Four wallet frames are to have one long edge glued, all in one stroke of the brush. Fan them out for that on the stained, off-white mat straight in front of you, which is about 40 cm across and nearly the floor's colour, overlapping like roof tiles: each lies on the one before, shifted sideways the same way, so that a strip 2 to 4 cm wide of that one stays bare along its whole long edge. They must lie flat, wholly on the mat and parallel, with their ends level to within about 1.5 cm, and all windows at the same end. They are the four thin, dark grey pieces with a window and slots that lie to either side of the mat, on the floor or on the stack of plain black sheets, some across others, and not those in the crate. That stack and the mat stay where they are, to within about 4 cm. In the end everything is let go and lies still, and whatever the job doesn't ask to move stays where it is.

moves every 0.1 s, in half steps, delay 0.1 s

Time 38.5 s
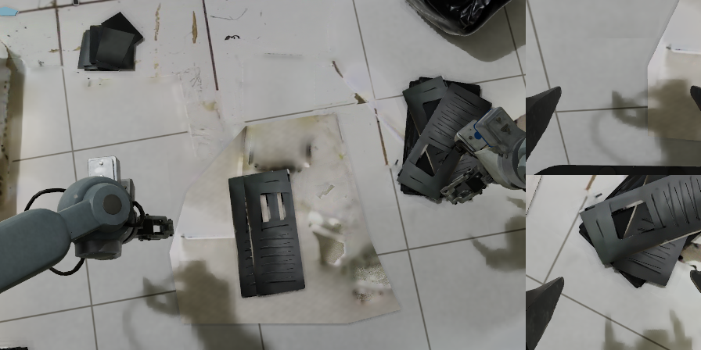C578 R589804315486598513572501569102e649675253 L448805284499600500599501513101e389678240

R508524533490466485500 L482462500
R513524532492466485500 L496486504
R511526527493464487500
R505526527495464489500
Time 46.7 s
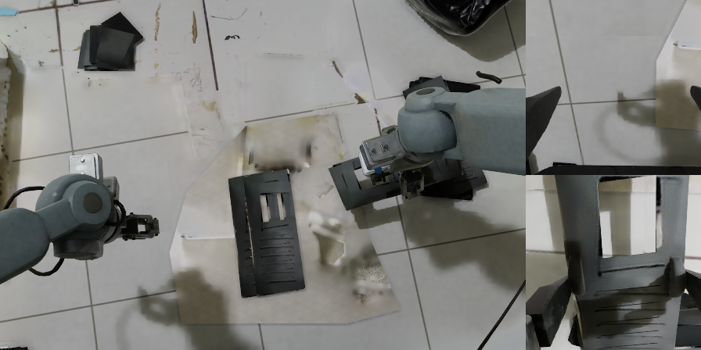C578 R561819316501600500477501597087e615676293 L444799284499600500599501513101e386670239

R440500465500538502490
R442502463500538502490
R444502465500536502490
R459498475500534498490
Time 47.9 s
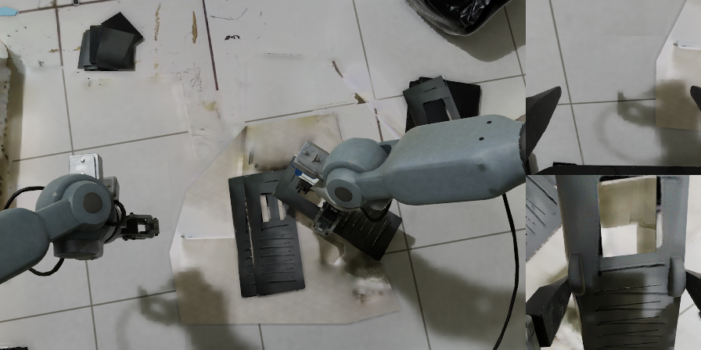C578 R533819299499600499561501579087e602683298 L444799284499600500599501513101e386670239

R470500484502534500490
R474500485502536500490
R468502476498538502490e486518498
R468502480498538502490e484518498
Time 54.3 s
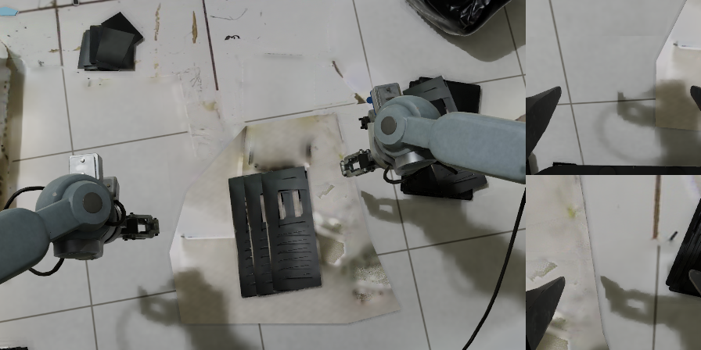C578 R555823320499600500598501519100e617689287 L444799284499600500599501513101e386670239

R566506542e507472509
R566506542500496498500e503470512
R560504539
R558504537500496498500
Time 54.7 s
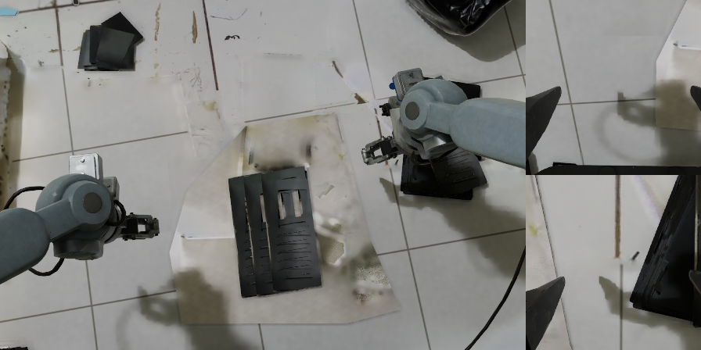C578 R567825328499600500597501522100e619685288 L444799284499600500599501513101e386670239

R555506532
R553506532502498498500e494478513
R549504530502496498500e490476517
R545502529500494498500
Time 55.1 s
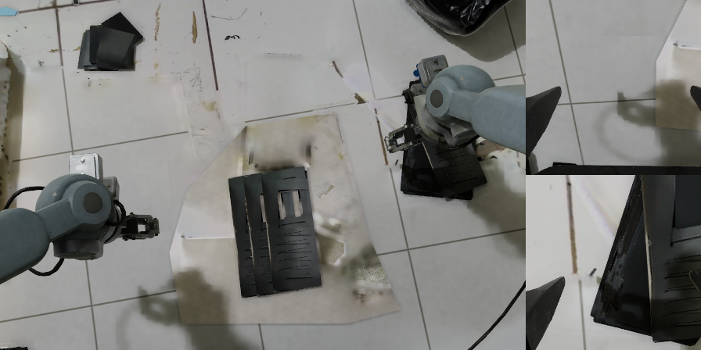C578 R577826334499600500597501525100e619683289 L444799284499600500599501513101e386670239

R539504527
R535506524500496498500
R519502514e482482518
R517502512e479478522
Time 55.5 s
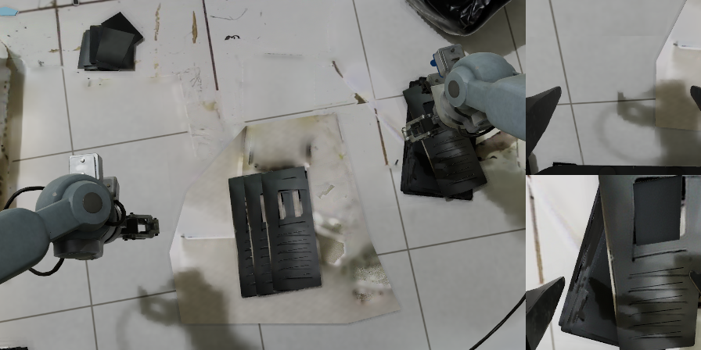C578 R583826338499600500596500527100e618681290 L444799284499600500599501513101e386670239

R521502514500494500500
R523502513
R517502510
R513502510e480486516
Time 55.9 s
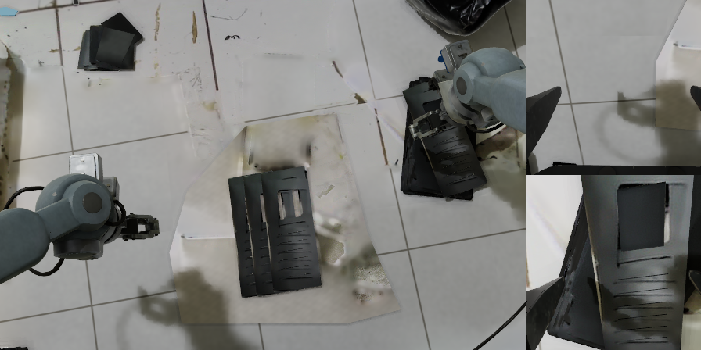C578 R587827340499600500596501529100e615678293 L444799284499600500599501513101e386670239

R513502510500496498500e476484519
R513500510500494496500
R511500509
R509502509500498500500
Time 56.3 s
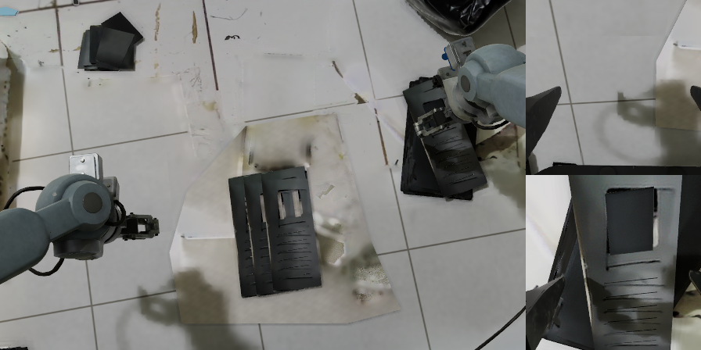C578 R589827341500600500595500530100e612677295 L444799284499600500599501513101e386670239

R509504507e478490514
R506504503e480490514
R506500503
R504498504
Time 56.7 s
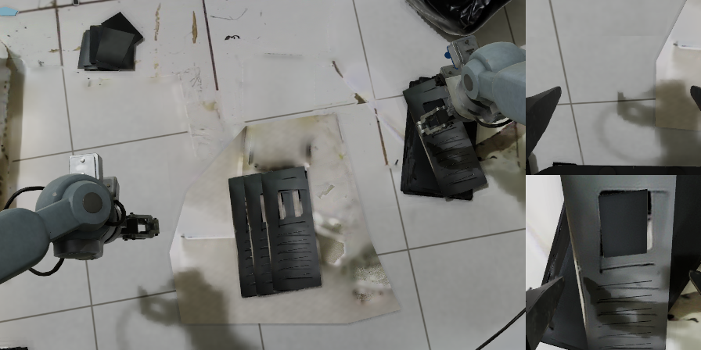C578 R590828342500600500595500531100e610676296 L444799284499600500599501513101e386670239

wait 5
R498504496
R499510494
R499510492
R499512490e485498508
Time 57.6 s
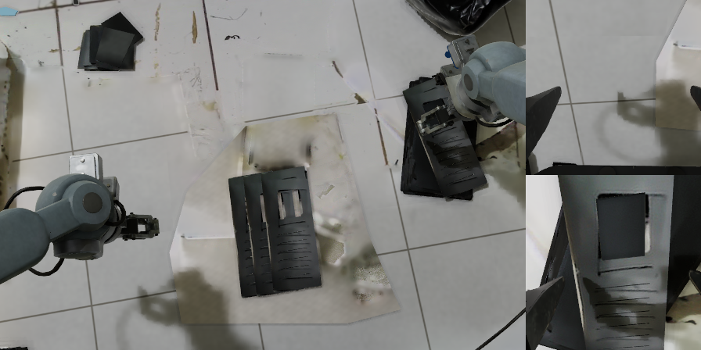C578 R590828342500600500595500531100e610676296 L444799284499600500599501513101e386670239

R499514492e481498510
R503508494
R504508498
R500512496
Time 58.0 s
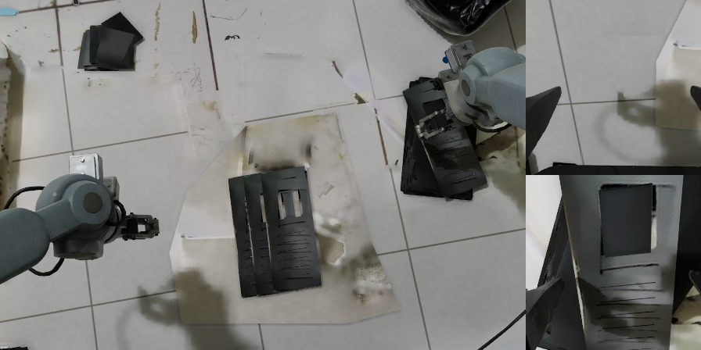C578 R590830341500600500595500531100e607677298 L444799284499600500599501513101e386670239

R498512496
R499512494e481502508
R500510498e479500510
R504510498
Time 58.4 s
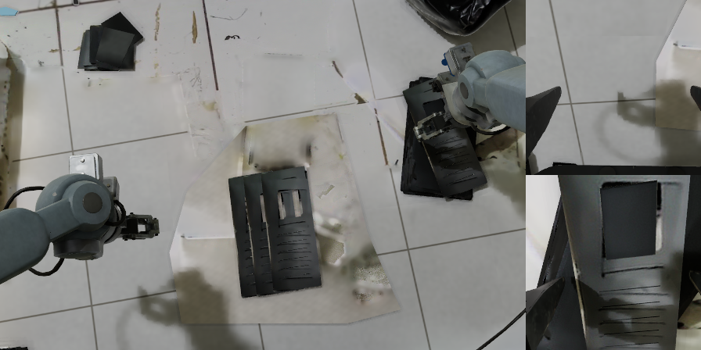C578 R589832340499600500595501531100e605678298 L444799284499600500599501513101e386670239

R504508502
R500510498
R501512494
R500512496
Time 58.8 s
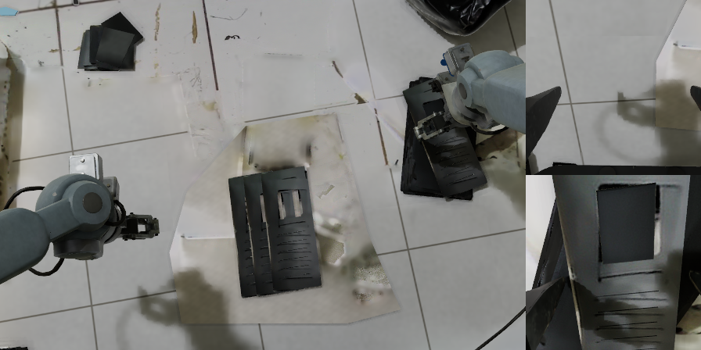C578 R590834341500600500595500531100e603678299 L444799284499600500599501513101e386670239

R498512496e481506506
R500500500
R500500500
hold
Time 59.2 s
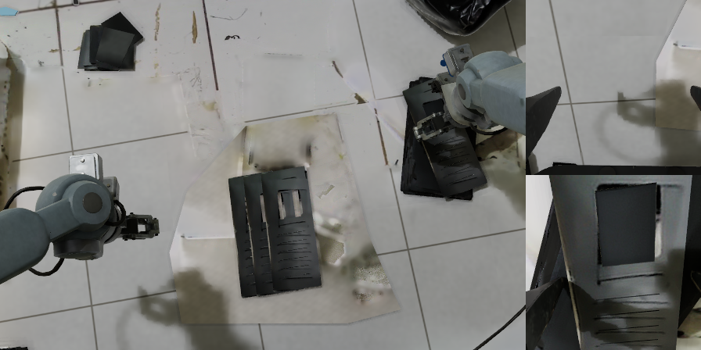C578 R590835341500600500595500531102e601679299 L444799284499600500599501513101e386670239

hold
R498500496500502502486
R498498496500502502486
R498500496500502500477
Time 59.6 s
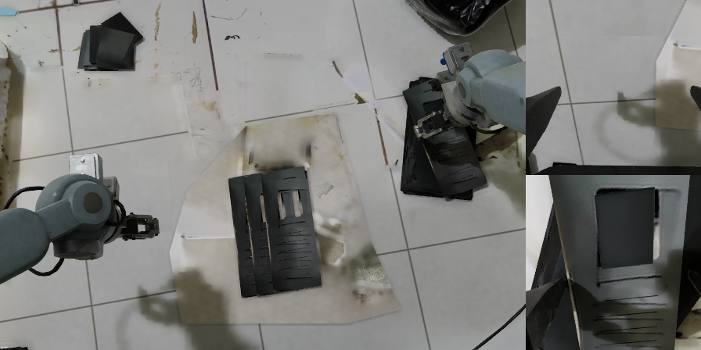C578 R590834342500600501595500531093e601679299 L444799284499600500599501513101e386670239

R497502492498500500483
R497504490498500502489
R497504490498500502490
R497492490498500500490
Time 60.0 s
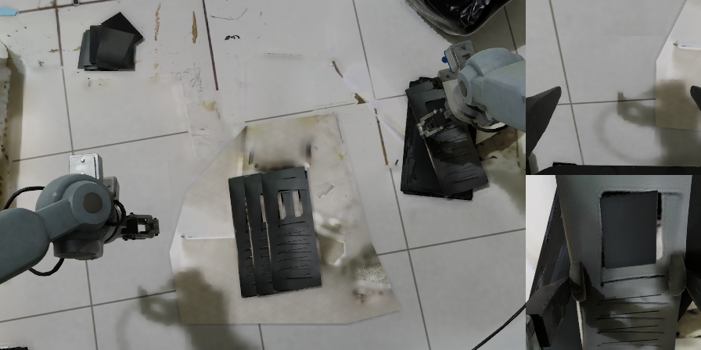C578 R590834343500600501595500531087e601677300 L444799284499600500599501513101e386670239

R497480490e499472508
R499456494e507450511
R502438502
R500458502
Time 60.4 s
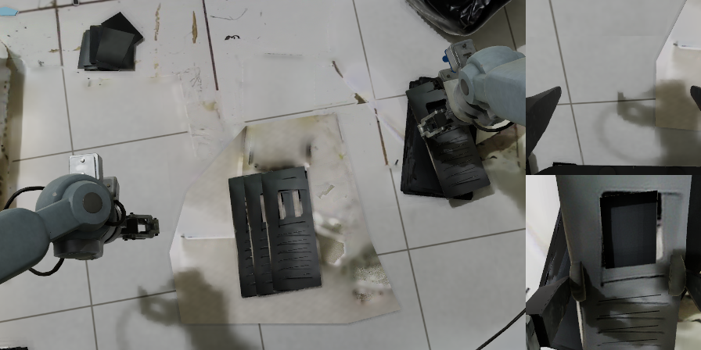C578 R590828341500600500595500531087e602673301 L444799284499600500599501513101e386670239

R500486498
R503500494
R504502496
R504502496
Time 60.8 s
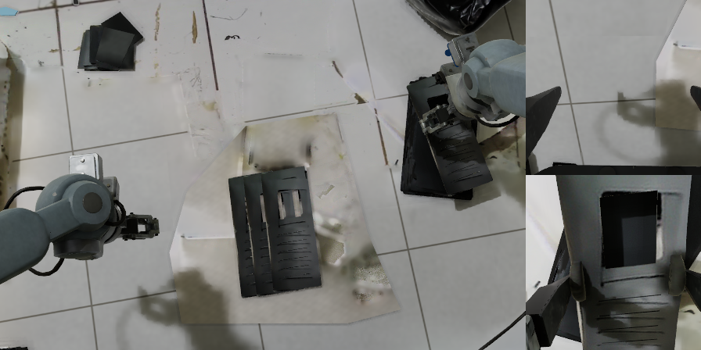C578 R589824341500600500595500531087e603668301 L444799284499600500599501513101e386670239

hold
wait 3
R476494483500502500490
R451488468500504500490
R443488469
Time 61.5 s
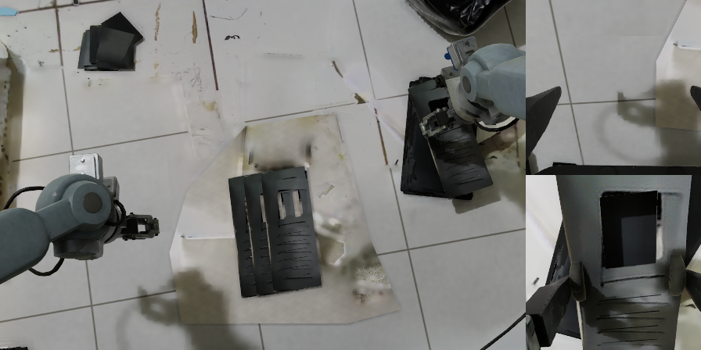C578 R587824338501600500596499529087e604667301 L444799284499600500599501513101e386670239

R441492471500502504490
R435494466502504502490
R426496461
R426496459500502502490
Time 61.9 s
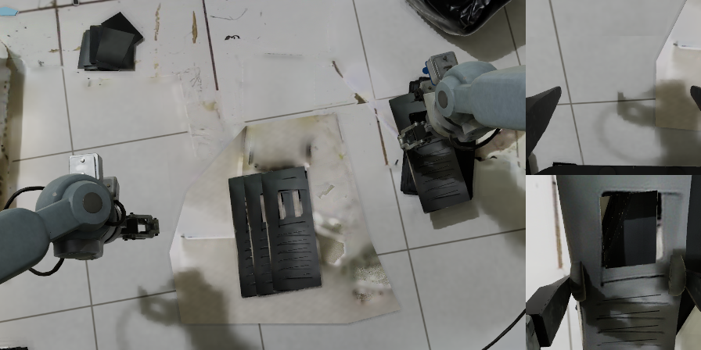C578 R576823331500600501597500526087e603665302 L444799284499600500599501513101e386670239

R430496462
R430496462500502502490
R428498462500504502490e494514499
R428498462e498520498
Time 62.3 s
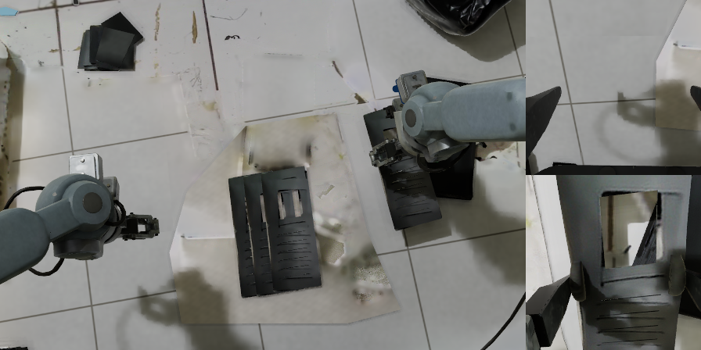C578 R563822324501600501597499523087e600666303 L444799284499600500599501513101e386670239

R426500457498504504490
R430500458
R428498458500502502490
R430498458500504502490e494532495
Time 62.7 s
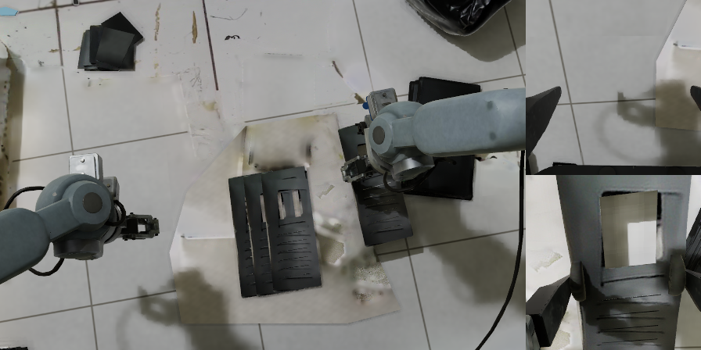C578 R550822315500600501598500520087e598670303 L444799284499600500599501513101e386670239

R430500458e499540492
R430500458500504502490
R428498458500504502490
R426502457500504502490e485542492
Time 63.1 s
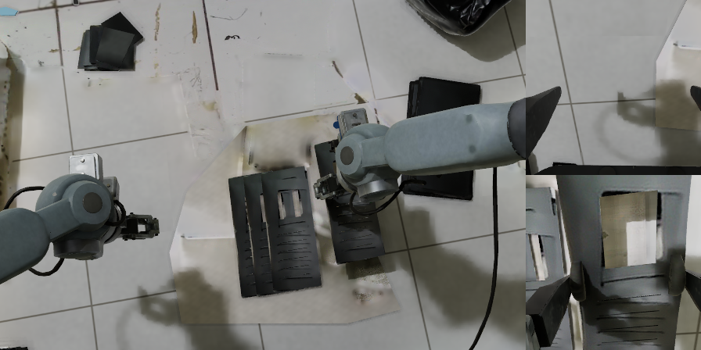C578 R538822307500600501599500517087e595677302 L444799284499600500599501513101e386670239

R432506458e489552487
R432508458498504504490
R441522467500504504490
R453534474500504502490
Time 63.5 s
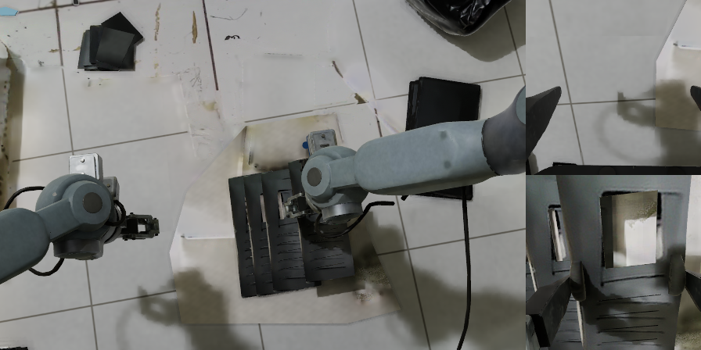C578 R527824300500600500599500514087e592684300 L444799284499600500599501513101e386670239

R476538485e493558477
R486534496e505554474
R496528500
R498522502
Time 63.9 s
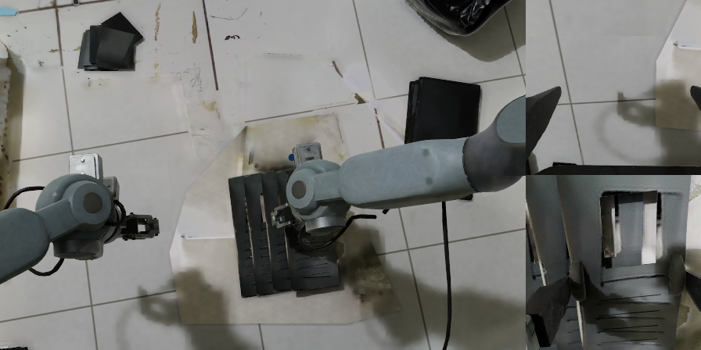C578 R523832297500600500599500513087e589693297 L444799284499600500599501513101e386670239

R493510505502500500515
R494502503502500500515
R494500501500500500512
R496500502
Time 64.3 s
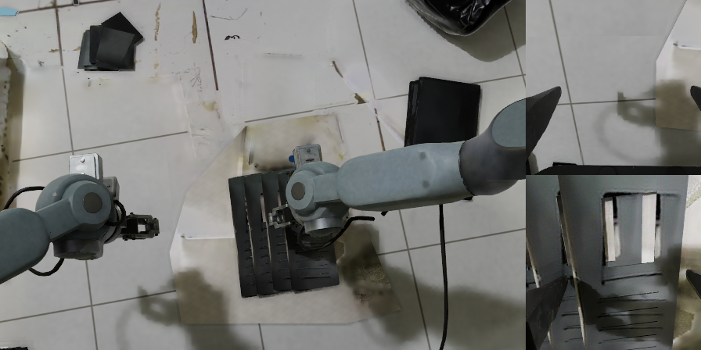C578 R523833297500600500599500512098e589695296 L444799284499600500599501513101e386670239

R496498502e504506496
R494498501
hold
R500484500
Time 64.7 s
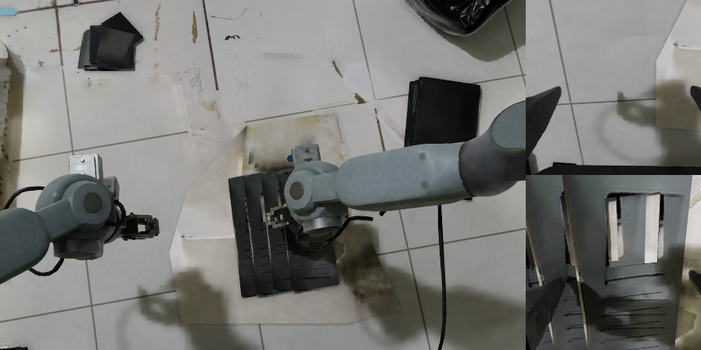C578 R522833297500600500599500513100e590694296 L444799284499600500599501513101e386670239

R500468500
R498434504
R497410506
R493438505e536482498
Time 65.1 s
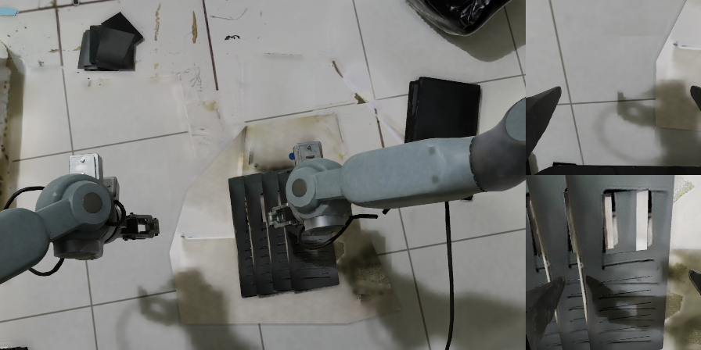C578 R523822297501600500599500512100e593691297 L444799284499600500599501513101e386670239

R494476503e521506490
R498498496
hold
hold
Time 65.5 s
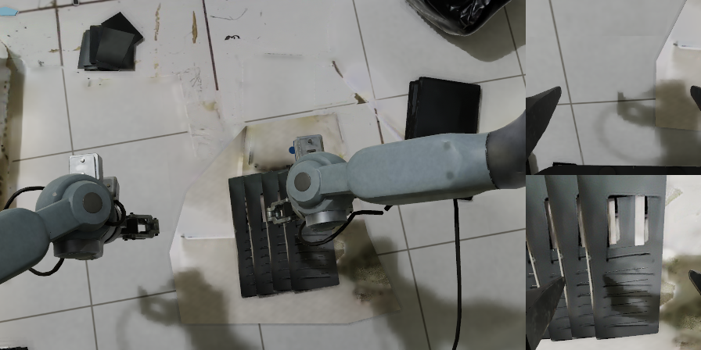C578 R522819297500600500599500512100e596689297 L444799284499600500599501513101e386670239

hold
hold
hold
R528496503
R558492507
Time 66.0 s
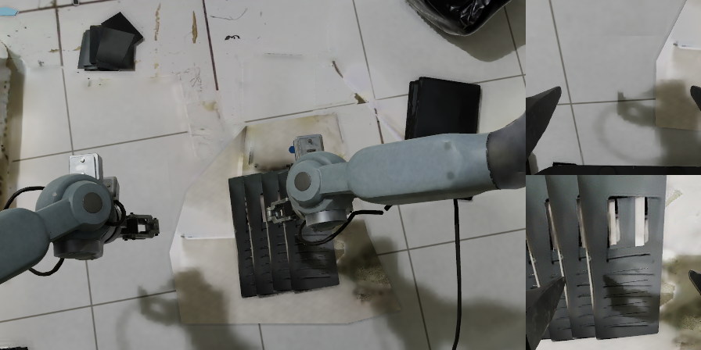C578 R524819297499600500599501513100e598688297 L444799284499600500599501513101e386670239

R567492510
R563490509
R566488507e563484475
R573488510e568484469
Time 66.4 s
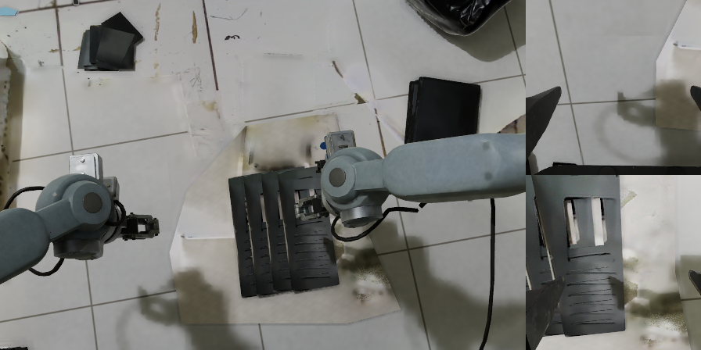C578 R538817300500600500599500513100e608685294 L444799284499600500599501513101e386670239

R544492503
R540490503
R553486508
R575486513
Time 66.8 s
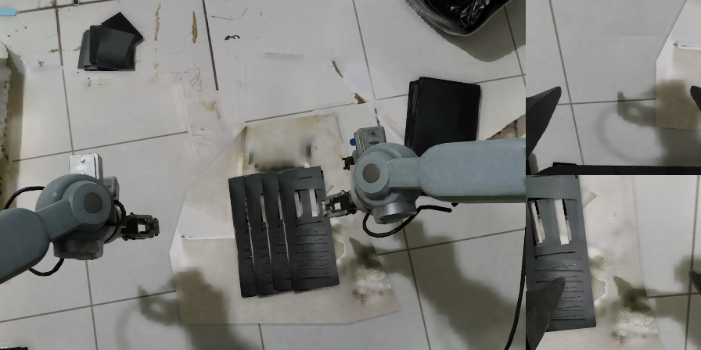C578 R550815300500600500599500513100e618681289 L444799284499600500599501513101e386670239

R545490507
R544486505e539488474
R554482506e548482463
R569482510
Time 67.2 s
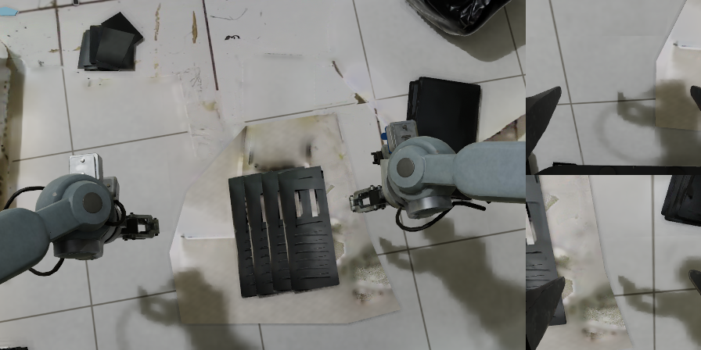C578 R562812302500600500599500513100e627677284 L444799284499600500599501513101e386670239

R540488507
R541482509
R550476506
R557476509
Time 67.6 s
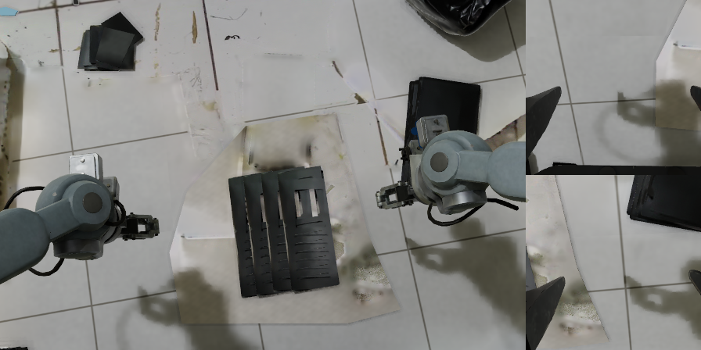C578 R572809303500600500599500513100e634673279 L444799284499600500599501513101e386670239

R542478507
R522488504
R523470507
R536446506
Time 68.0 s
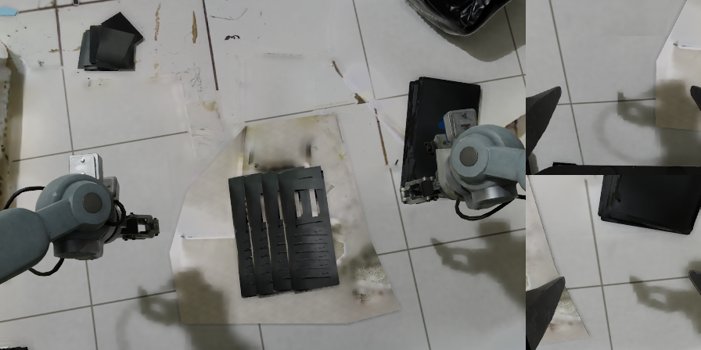C578 R578805303500600499599501513100e640668273 L444799284499600500599501513101e386670239

R527460509
R506488505
hold
hold
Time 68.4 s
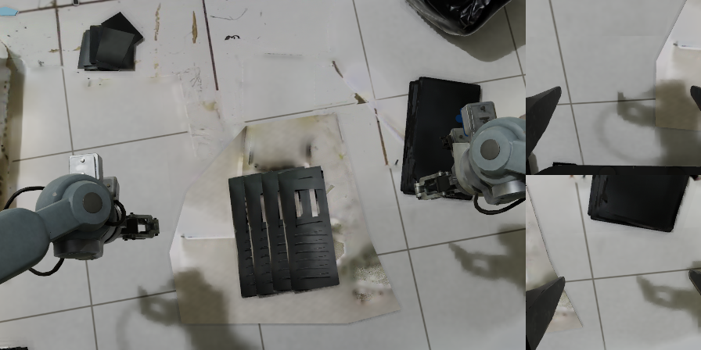C578 R582800304500600500599500512100e643665270 L444799284499600500599501513101e386670239

hold
hold
hold
hold
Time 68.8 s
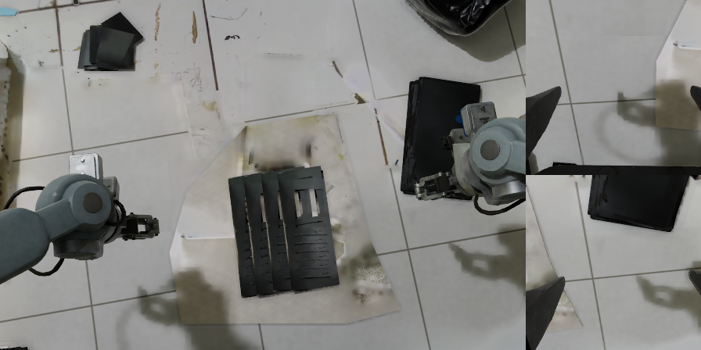C578 R582800304500600500599500512100e643665270 L444799284499600500599501513101e386670239

hold
hold
hold
hold
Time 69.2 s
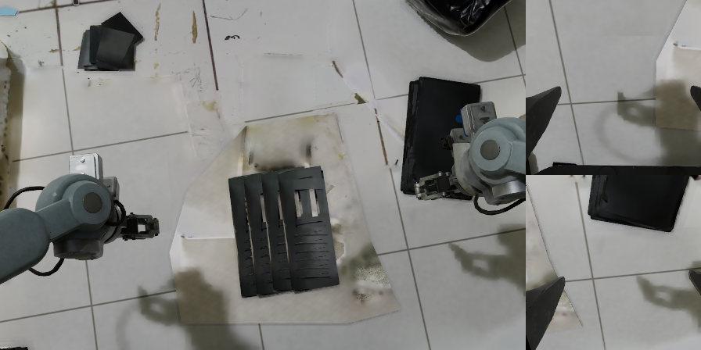C578 R582800304500600500599500512100e643665270 L444799284499600500599501513101e386670239

hold
hold
hold
hold
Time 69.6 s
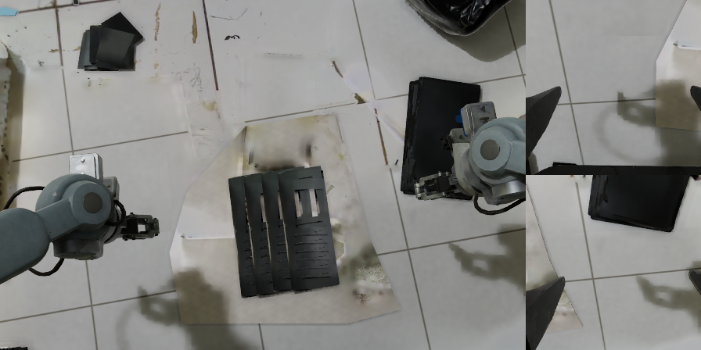C578 R582800304500600500599500512100e643665270 L444799284499600500599501513101e386670239

done
